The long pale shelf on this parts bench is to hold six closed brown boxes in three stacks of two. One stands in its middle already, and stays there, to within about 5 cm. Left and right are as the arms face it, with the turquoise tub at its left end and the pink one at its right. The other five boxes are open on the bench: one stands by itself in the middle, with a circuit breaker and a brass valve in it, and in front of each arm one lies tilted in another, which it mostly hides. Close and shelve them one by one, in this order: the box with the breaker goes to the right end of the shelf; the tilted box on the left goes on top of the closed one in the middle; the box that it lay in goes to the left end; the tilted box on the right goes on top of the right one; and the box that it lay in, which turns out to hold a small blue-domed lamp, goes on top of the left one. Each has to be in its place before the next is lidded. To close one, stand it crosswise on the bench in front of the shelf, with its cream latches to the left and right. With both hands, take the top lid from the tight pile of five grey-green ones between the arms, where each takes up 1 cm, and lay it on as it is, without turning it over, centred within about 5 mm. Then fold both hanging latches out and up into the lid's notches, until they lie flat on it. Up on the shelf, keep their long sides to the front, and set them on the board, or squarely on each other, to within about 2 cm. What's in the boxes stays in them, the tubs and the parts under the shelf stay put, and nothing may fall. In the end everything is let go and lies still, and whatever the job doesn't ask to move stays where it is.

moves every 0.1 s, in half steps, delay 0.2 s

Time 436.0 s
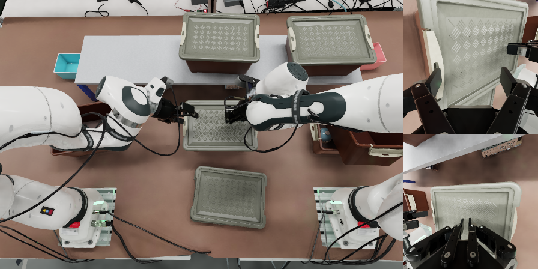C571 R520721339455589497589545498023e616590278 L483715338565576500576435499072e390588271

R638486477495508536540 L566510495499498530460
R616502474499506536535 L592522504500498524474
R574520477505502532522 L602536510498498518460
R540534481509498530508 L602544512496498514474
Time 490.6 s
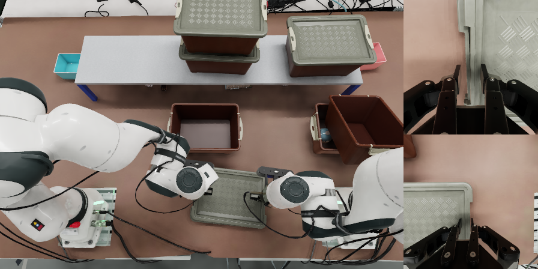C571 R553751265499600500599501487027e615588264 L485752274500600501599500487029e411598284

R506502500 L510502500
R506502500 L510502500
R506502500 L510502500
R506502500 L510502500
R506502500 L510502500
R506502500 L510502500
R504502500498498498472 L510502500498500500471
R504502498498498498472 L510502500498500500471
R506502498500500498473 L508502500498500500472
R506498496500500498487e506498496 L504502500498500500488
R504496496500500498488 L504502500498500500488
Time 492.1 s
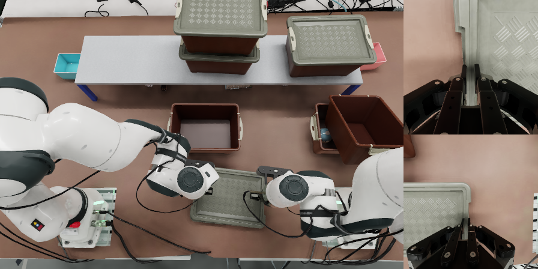C571 R553751266500600500599500487012e615588264 L486752274500600500599500487012e411598284

R504496496
R504496496
R504482496 L502488498
R504466496 L502474498
R504436500 L502442502
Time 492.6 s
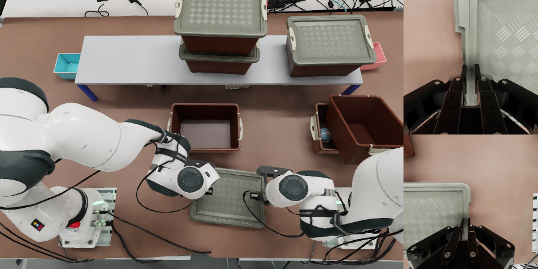C571 R553751266500600499599500487012e616588264 L486752274500600500599500487012e411598284

R500406504 L498412506
R494374510506500506490 L494380516
R488350518508500510490 L488358526508502500490
R484340524508500512490 L483350532512502498490
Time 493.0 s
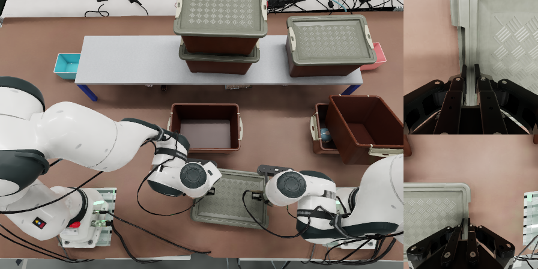C571 R555746265505600497599495488012e622587260 L488747272499600496599500488012e408596282

R482338526506502514490 L479350534516502498490
R473358542506500514490 L471370547516502498490
R465378553504500514490 L463392559516500498490
R455414579504498512490 L453426577512498500490
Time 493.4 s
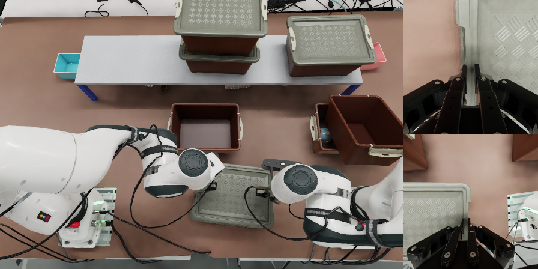C571 R556725268505600499599494488012e643586252 L489725276500600495599500488012e396589264

R446440603504496510490 L444452593508496500490
R440464625506492506490 L436476609504494500490
R435478637506492504490 L430490615502492500490
R429488639504490502490 L424498617500492500490
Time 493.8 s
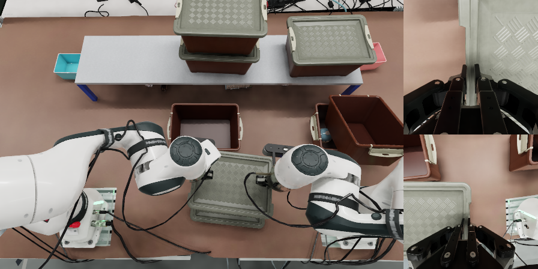C571 R552716277501600498599499488012e650587251 L485716285500600499599500488012e390587252

R425492641504490500490 L420500617502490500490
R423496641506490500490 L418500615502490500490
R423496641506490500490 L420500613502490502490
R425496639508490500490 L422498613504492502490
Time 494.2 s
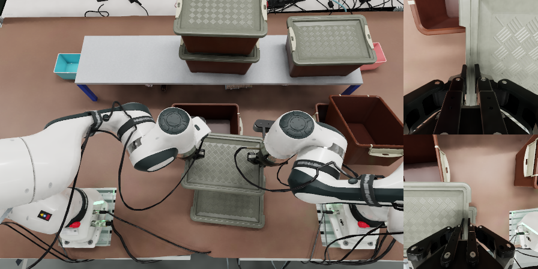C571 R545714295500600497600499490012e640586257 L478715302500600499600499491012e389587254

R429496639508490500490 L424498615504492502490
R436500633508490500490 L432502609504492500490
R444504625506492500490 L440508603502494500490
R458514607506492498490 L454518589
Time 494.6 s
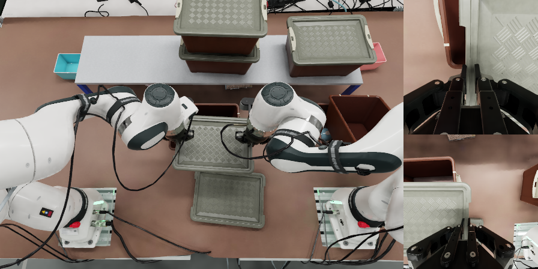C571 R536714314500600497600500494012e627586266 L469715318500600499600500495013e388587257

R470522593506494498490 L467526579
R485530576506496496490 L481536566
R491536564506496498490 L487542556
R495526546506496498490 L491530538
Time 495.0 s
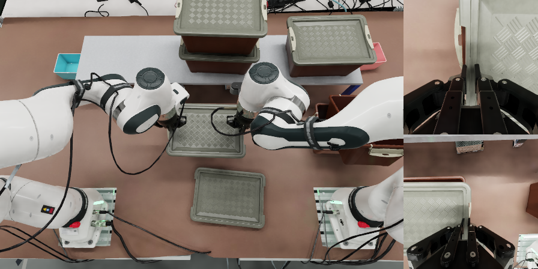C571 R530717330499600497600501496012e617589275 L463718332500600500600500497013e389587265

R497514532508494498490 L494518522
R496500522508494500490 L492504512
R494492518508496500490 L490494508
R494490518508496500490 L490490506
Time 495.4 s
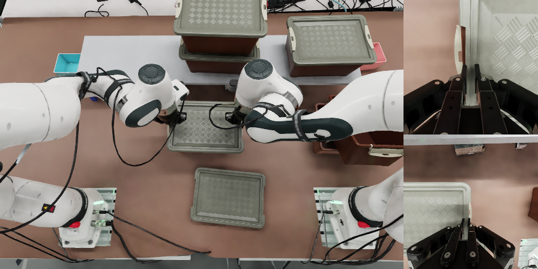C571 R530722333500600496600499495012e613591278 L463723336501600499600499496012e391588272

R494490518508496500490 L490490506
R494490516508496500490 L490490506
R494492512506498502490 L490492504
R496494506 L492492500
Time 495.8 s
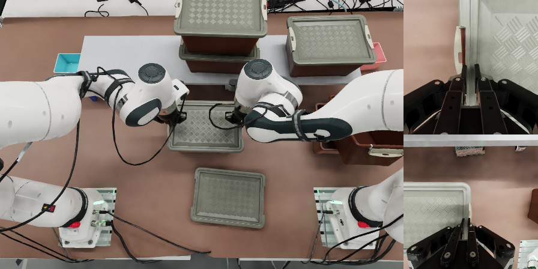C571 R530721334501600498600499497012e613591278 L463723337501600499600499497012e391588273

R498496500 L494494498
L494496494
R500498496 L496498494
R500498496 L496500494
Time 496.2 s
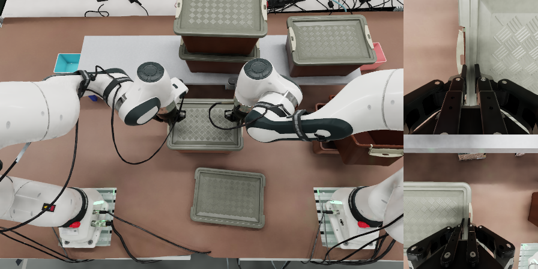C571 R529721336500600500600500498012e613591278 L462722338501600500600499497012e390588272

R502500496 L498500494
R502500496 L500500496
R504500496 L500502496
R504500498
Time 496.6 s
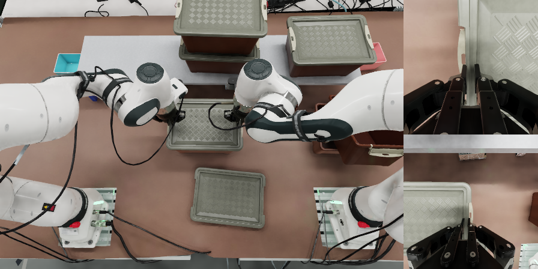C571 R529721336500600500600500498012e613591278 L462722337500600500600500497012e390587271

R504500498
R504500498
R504500498
R504500498
R504500498
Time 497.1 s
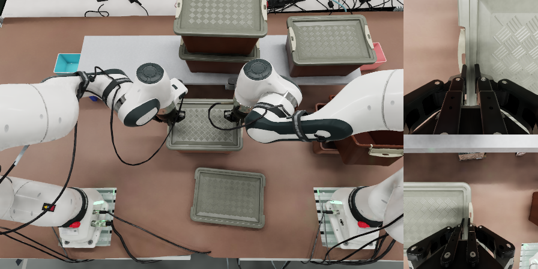C571 R529721336500600500600500498012e613591278 L462722337500600500600500497012e390587271

R502508498 L498508494498498502490
R500516498500498502490 L496514492
R500520498 L496518492
R500524500 L496522496
R500522502 L496522500
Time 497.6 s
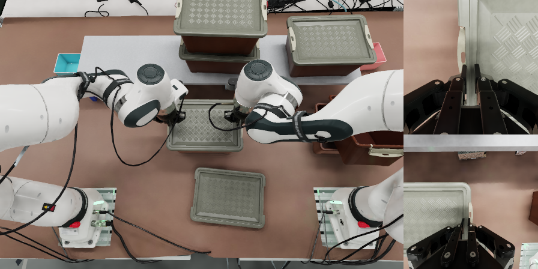C571 R529721335500600500600500498012e613591278 L462722336500600500600500497012e390587271

R500522504 L496524502
R500520506 L496522504
R500518506 L496522506
R500518506 L496520506
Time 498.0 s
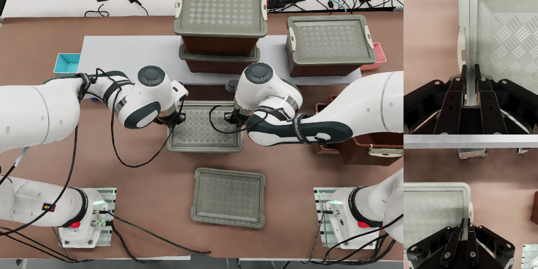C571 R529722334499600500600501498012e613591278 L462723335499600500600501498012e390587271

R500516506 L498520506
R500516506 L498518506
R502512506 L498518508
R502510506 L498514508
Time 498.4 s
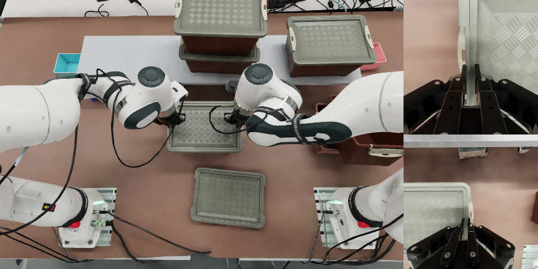C571 R529723334499600501600501498012e612591278 L462723335499600500600501498012e390588271

R502504506 L498510508
R502500506 L498504506
R500496504 L498500504
R500494504 L496498504
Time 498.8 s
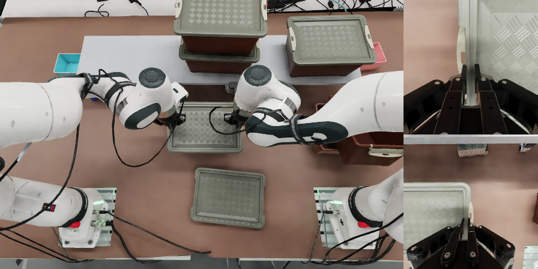C571 R529725335499600500600501498012e611592279 L462726336500600499600500498012e391588273

R500494502 L496496502
R500494500
R500496496
R500496496
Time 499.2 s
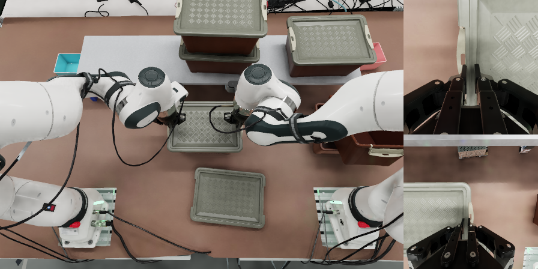C571 R529725336499600500600501498012e611592279 L462726336500600500600500498012e391588274

R500496494 L496500498
R500496494 L498500498
R500496496 L498500498
R500498496 L498500498
R500498496
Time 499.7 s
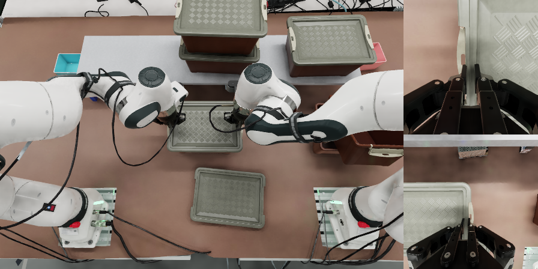C571 R529725336499600500600501498012e611592279 L462726336500600500600500498012e391588274

R500498496
R502498496
R502500496500500498516 L498500498500498500516
R502500498500500498516 L498500498500498500516
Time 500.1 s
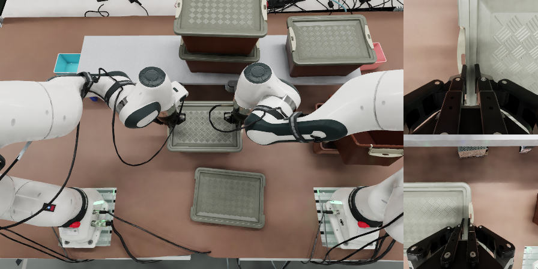C571 R529725336499600500600501498012e611592279 L462726336499600500600501498012e391588274

R502500498500500498516 L498500500500498500516
R498498500502500500508 L504498502502498498507
R494498504 L512496500
R494498504 L512496500
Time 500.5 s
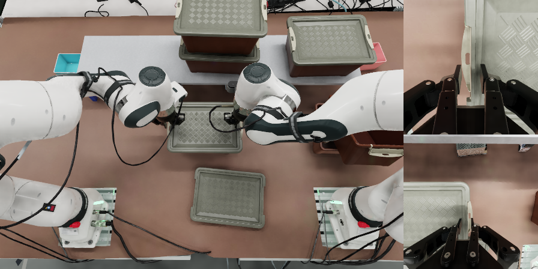C571 R530725335500600499600500498028e611592279 L460726336498600498600502498028e391588274

R494498504 L512496500
R496500502 L512496500
R496500502 L508498500
R496500502 L504498498
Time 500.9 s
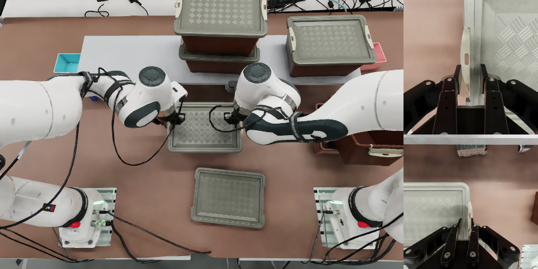C571 R530725335500600499600500498028e611592279 L461726336498600499600502498028e391588274

hold
R498498500 L500496498
R500496500 L498494498
R500490500 L498486498
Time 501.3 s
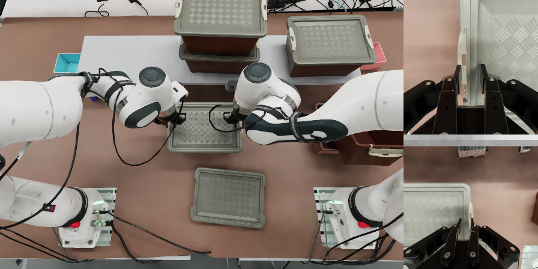C571 R529724335499600499600501498028e612592279 L462726336499600500600501498028e391588274

R500482500 L498480498
R502474498 L498470498
R502466498 L496462496
R496460496500500502500 L486456494
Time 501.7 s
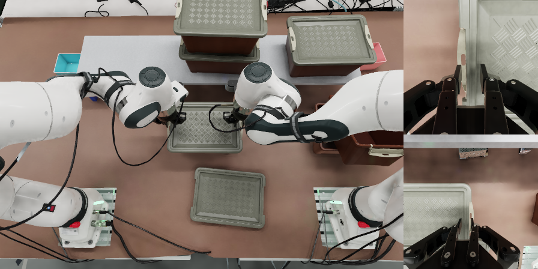C571 R529723336499600500600501499028e612591279 L462725337500600501600500499028e391588273

R490456498498500504500 L478452494496502498500
R462468497498500516490 L476458494492502486511
R438478495498502526490 L476466496490500474511
R408494494495500540481 L474478498487500460525
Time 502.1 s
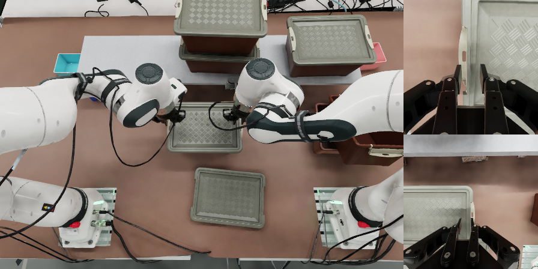C571 R527718336496600502600504499028e614590277 L462720337501600500600499500028e390587268

R390506496497500548490 L480486500487498450515
R394520498497500546482 L484492502487496444528
R402532502497500542490 L488496502485496442516
R432544505497500530491 L494496500487496440528
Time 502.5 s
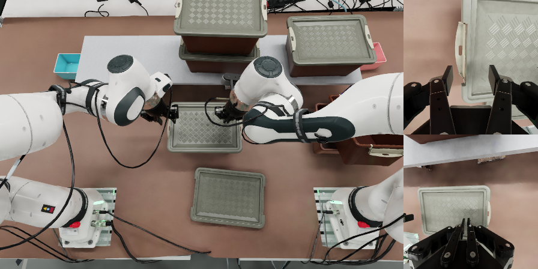C571 R511714335473596502596527498008e613591277 L460716336526596492596474504054e386586262

R458550509498500520500 L498496500487496440516
R480552512498502510500 L502508496495500446521
R490550512498502506500 L506520496501500450508
R492536512 L510544498513502458507
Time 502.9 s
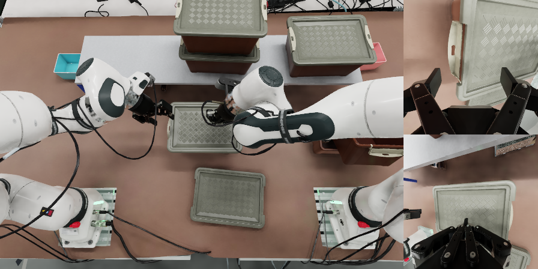C571 R503718335461592502592539499000e608593279 L458716337551585489586450510081e384586262

R494524510 L512564498523502464500
R494514508 L514574500525502472500
R494510508 L512578504524502478500
R494508508 L514566508516502484500
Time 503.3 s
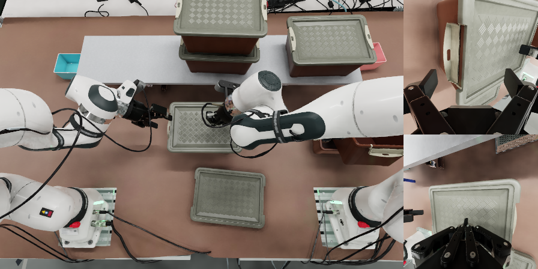C571 R503723335460592502592540499000e606594281 L459722336570571497571430505089e384586268

R494510508 L518556512510502486500
R496510508 L524542514506500488500
R496510506 L534530517504500488500
R496508504 L544520517504500490500
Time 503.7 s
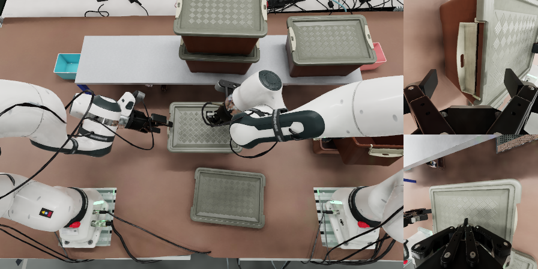C571 R502723335459591501591541498000e606595282 L459731335574568501568426500089e387588276

R496504502 L552514517502502492500
L554510515502502494500
L554508515502500494500
R502496498 L550510513
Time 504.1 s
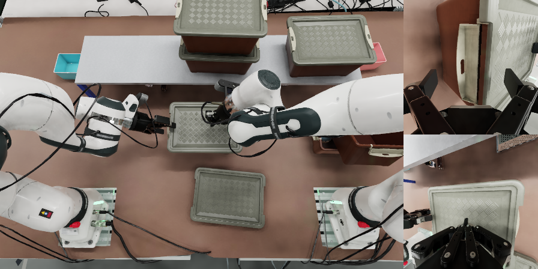C571 R502724336459591501591541498000e605595283 L463733335575566501566425500089e389589281

R502496498 L544512513
R502496498 L540512513
R502496498 L538512513
R502496498 L530512513
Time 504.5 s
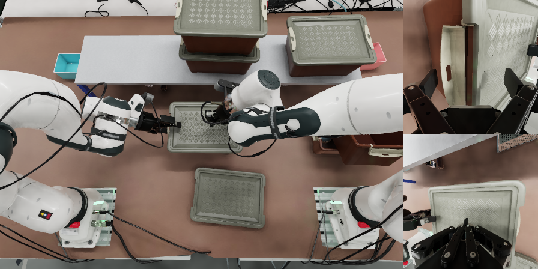C571 R502724336459591501591541498000e605596283 L468733335576565501565424500089e390590282

R502496498 L524512512
R502496498 L518510512
R502496498 L516510512
R502496498 L516508512
